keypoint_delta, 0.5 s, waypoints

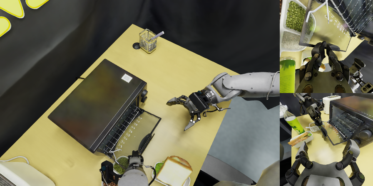R 136 599 177, -86 24 -46, -47 1 88, 119. L -19 669 39, -1 88 47, -3 -47 88, 0. Camera 765, 0 90 43, 100 0 0

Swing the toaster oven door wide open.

R495484442545562498509538486 L500524485499500499499500499
